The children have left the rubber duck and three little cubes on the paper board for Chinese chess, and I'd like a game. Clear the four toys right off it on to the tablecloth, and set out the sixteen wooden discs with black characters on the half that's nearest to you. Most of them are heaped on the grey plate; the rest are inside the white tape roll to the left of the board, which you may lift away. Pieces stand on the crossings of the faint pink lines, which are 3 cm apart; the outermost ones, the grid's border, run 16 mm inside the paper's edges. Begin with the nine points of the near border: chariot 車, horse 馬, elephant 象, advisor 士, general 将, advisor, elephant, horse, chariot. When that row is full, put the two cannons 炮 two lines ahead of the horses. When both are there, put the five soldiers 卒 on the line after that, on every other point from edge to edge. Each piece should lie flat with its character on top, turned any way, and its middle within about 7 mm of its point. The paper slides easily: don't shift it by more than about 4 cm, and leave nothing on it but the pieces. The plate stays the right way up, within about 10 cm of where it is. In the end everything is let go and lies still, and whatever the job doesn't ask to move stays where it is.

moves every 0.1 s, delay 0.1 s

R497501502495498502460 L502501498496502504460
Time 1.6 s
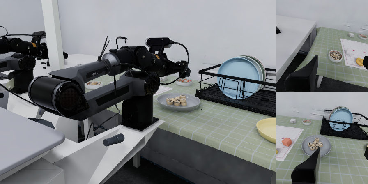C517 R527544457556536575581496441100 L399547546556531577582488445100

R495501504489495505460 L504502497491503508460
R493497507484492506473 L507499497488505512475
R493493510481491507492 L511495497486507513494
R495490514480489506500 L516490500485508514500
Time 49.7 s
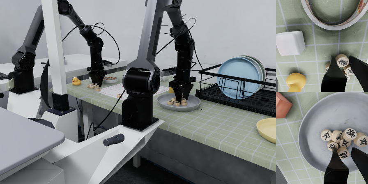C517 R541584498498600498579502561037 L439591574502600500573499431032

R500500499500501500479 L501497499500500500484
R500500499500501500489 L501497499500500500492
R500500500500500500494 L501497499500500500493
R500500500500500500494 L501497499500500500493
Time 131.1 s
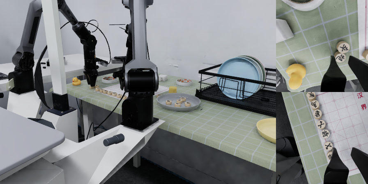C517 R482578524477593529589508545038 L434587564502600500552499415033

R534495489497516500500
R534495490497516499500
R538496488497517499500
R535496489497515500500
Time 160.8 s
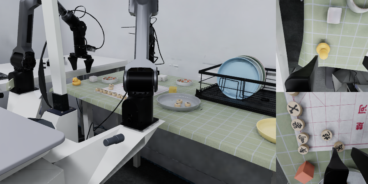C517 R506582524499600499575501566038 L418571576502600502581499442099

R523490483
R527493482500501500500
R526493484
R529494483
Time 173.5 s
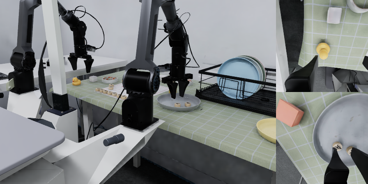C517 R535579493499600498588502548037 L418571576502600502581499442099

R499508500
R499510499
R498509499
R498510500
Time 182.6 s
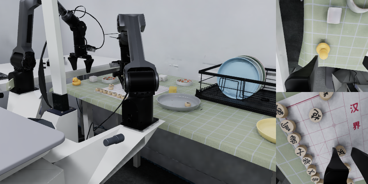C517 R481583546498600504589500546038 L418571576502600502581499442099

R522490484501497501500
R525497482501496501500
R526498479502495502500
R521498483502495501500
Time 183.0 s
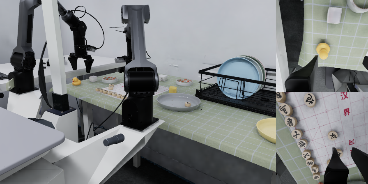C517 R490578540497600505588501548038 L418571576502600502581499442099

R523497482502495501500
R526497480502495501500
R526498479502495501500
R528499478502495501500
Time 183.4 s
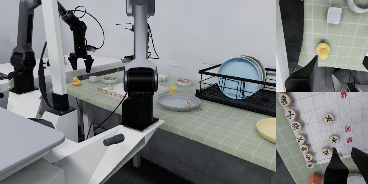C517 R498577533495600507585501552038 L418571576502600502581499442099

R530500476502495501500
R531500475502495501500
R532500474502495501500
R532500474502495501500
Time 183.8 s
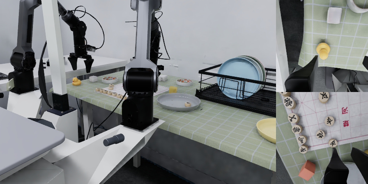C517 R509576524493599508583501556038 L418571576502600502581499442099

R532501474502495501500
R521501483501497501500
R521502482501496501500
R525502479501496501500
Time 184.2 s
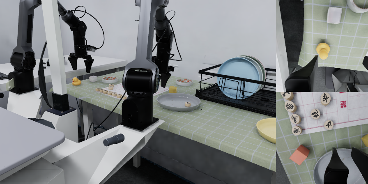C517 R518576517492599509580501559038 L418571576502600502581499442099

R530502475502495501500
R531502473501495501500
R530503471501494502500
R526503474500495502500
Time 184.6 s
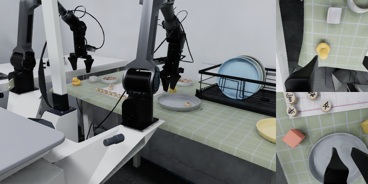C517 R528576510490599510578502562038 L418571576502600502581499442099

R525505474500494503500
R525506473500494503500
R520506478500495503500
R518507480500495503500
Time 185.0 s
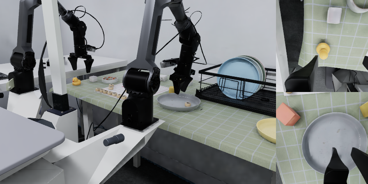C517 R539576502488599512575501566038 L418571576502600502581499442099

R515507483500495503500
R514507485500495503500
R511508487499496503500
R504511491499498503500
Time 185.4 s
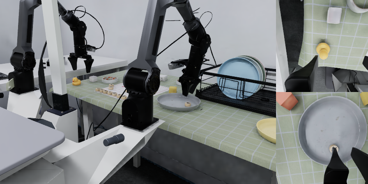C517 R547576496487598514572500569038 L418571576502600502581499442099

R499512494
R495513496
R495515495
R495513496
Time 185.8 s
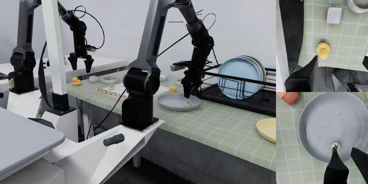C517 R547578494485598514571501570038 L418571576502600502581499442099

R495513496
R494513497
R494514497
R494512497
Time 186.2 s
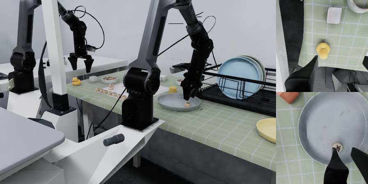C517 R547580494486598514571501570038 L418571576502600502581499442099

R495509498
R495507498
R495507498
R495507498
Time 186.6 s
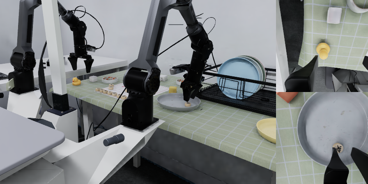C517 R547581494486598514571500570038 L418571576502600502581499442099

R495507498
R495506498
R497504499
R498502500
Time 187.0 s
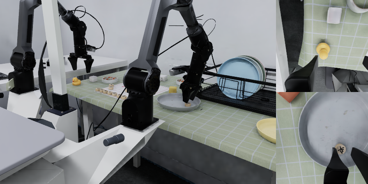C517 R546582493484598513571502570038 L418571576502600502581499442099

hold
hold
hold
hold
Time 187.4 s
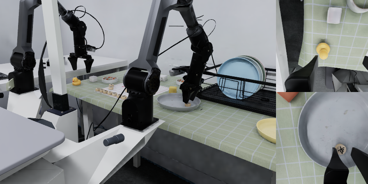C517 R546583493485598513572502570038 L418571576502600502581499442099

hold
R498506501500499500500
R497512502
R498512502
R499509502
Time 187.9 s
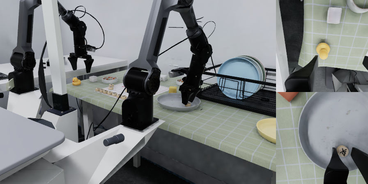C517 R545585493484598512571503571038 L418571576502600502581499442099

R500504502
hold
R500500500500500499478
R500500500500500499478
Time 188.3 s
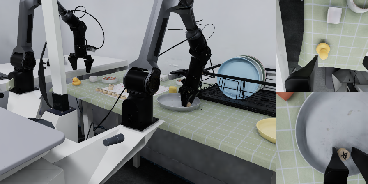C517 R545587494484598513571502571032 L418571576502600502581499442099

R501500500500500500490
R501500500500500500494
R500500500500500500494
R501500501500500500494
R502489502501500499504
R504478503
R503473502
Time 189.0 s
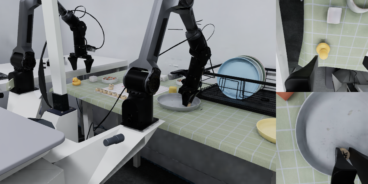C517 R545586494484598513571502571023 L418571576502600502581499442099

R502471502
R490477510
R479482519501499500500
R471488527
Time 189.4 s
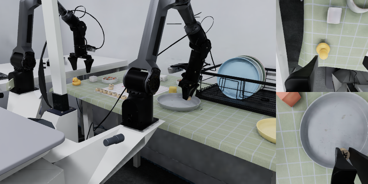C517 R544580496485598513571501571023 L418571576502600502581499442099

R469491530501498500500
R480492522
R481493522
R477494524
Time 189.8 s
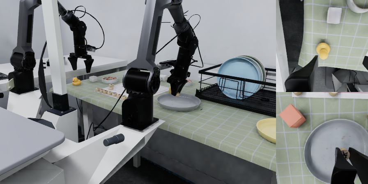C517 R534578504484598513568502573023 L418571576502600502581499442099

R480495522501500499500
R475496523500499500500
R472497524
R473497523499500501500
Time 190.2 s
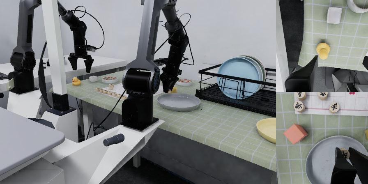C517 R525577510484598513567501574023 L418571576502600502581499442099

R471497524
R470497526500499501500
R470497526
R470497527
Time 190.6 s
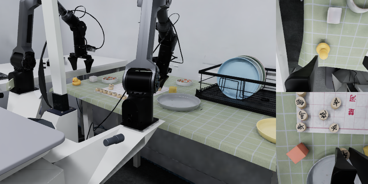C517 R515577519483598513567502574023 L418571576502600502581499442099

R469497527499499500500
R468497527
R468497527499499500500
R468498527
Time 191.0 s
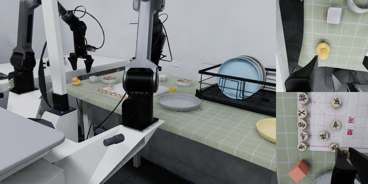C517 R504577528483598512565502576023 L418571576502600502581499442099

R470498525500499500500
R470498525
R469499526
R472498524500499500500
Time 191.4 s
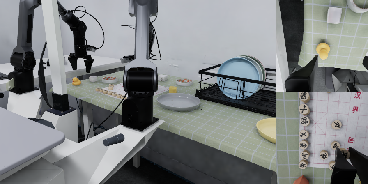C517 R493578537482598512564502577023 L418571576502600502581499442099

R472499524
R470499525
R477499521499499499500
R477499521
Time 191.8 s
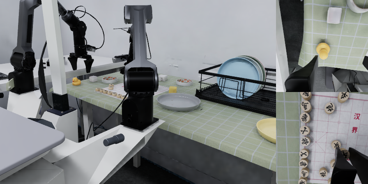C517 R482579545482598512563502578023 L418571576502600502581499442099

R475500521500499499500
R481499517
R483500515500500500500
R484501514
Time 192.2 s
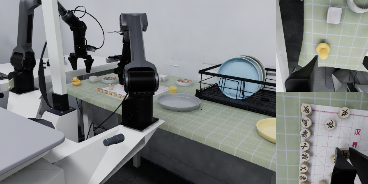C517 R474580551482598511561503579023 L418571576502600502581499442099

R486501514500499500500
R489500511
R494502506
R499504503
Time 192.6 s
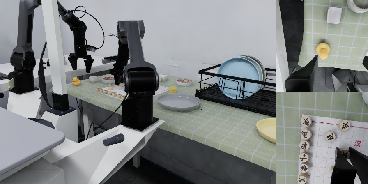C517 R469582555481598511560503580023 L418571576502600502581499442099

R502505501
R503505502
R503502503
R502504502
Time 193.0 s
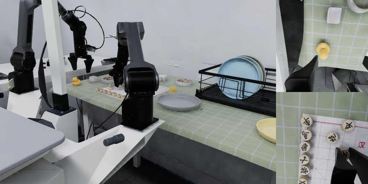C517 R468584554481598510560504580023 L418571576502600502581499442099

R502506502
R502505502
R502503502
R502500501
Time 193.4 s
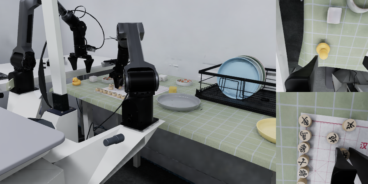C517 R468586554481598510560504580023 L418571576502600502581499442099

R502499502
R502498502
R502498502
R501498502
R501498501
R501498501
R500498501
hold
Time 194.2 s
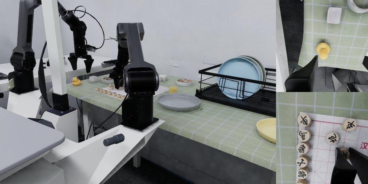C517 R469587554482598510560503580023 L418571576502600502581499442099

hold
R500499500500500500516
R500499500500500500516
R500499500500500500509
hold
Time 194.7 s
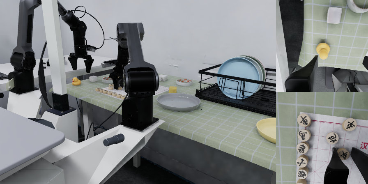C517 R469587554482598510560503580038 L418571576502600502581499442099

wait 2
R500486501
R500472502502500500500
R499461495501505498500
R498455489501511497500
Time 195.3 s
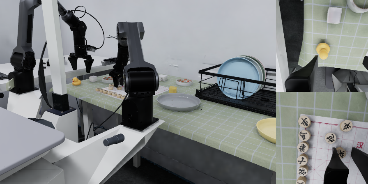C517 R469582555482598512561502579038 L418571576502600502581499442099

R493454476499515496540
R487456465497515495540
R487474466496512496540
R490490474496509497528
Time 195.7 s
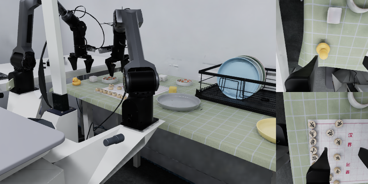C517 R467566549489598515572498570079 L418571576502600502581499442099

R493501481496507498515
R497505486496506498500
R497504488497504498500
R496502489498503498500
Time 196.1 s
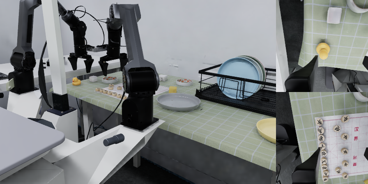C517 R465565544493599512577498564099 L418571576502600502581499442099

R497502489498503499500
R496502489498503499500
R497501492499503499500
R498501495
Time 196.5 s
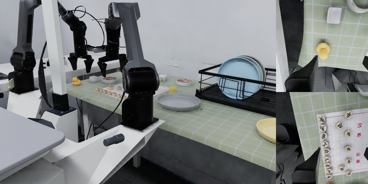C517 R464566541495599510579498562099 L418571576502600502581499442099

R498500498
hold
hold
hold
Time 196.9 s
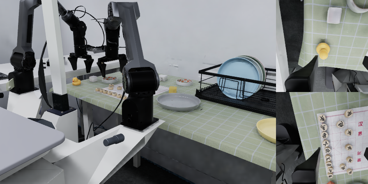C517 R464566540495599510580498561099 L418571576502600502581499442099

hold
hold
hold
hold
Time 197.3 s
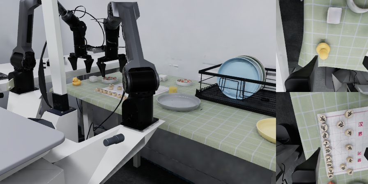C517 R464566540495599510580498561099 L418571576502600502581499442099

hold
hold
hold
hold
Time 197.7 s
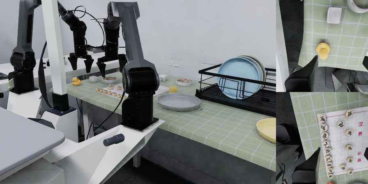C517 R464566540495599510580498561099 L418571576502600502581499442099

hold
hold
hold
hold
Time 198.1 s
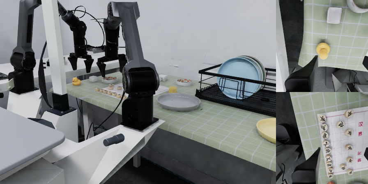C517 R464566540495599510580498561099 L418571576502600502581499442099

done
